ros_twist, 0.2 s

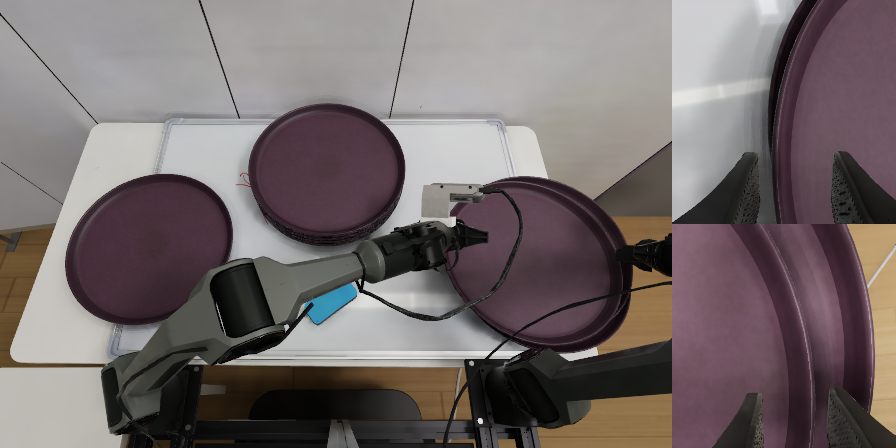R 223 -568 113, 37 13 -92, -10 -98 -18, 27. L 283 -224 108, 43 -44 -79, -23 -90 38, 29. Camera -1 -2 761, 42 -1 -91, -2 -100 0

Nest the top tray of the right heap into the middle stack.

right_twist: {linear: {x: 0.012, y: -0.005, z: -0.050}, angular: {x: 0.00, y: 0.00, z: 0.00}}
right_gripper: {position: 0.027}
left_twist: {linear: {x: 0.016, y: -0.019, z: -0.035}, angular: {x: -0.01, y: 0.00, z: 0.00}}
left_gripper: {position: 0.030}
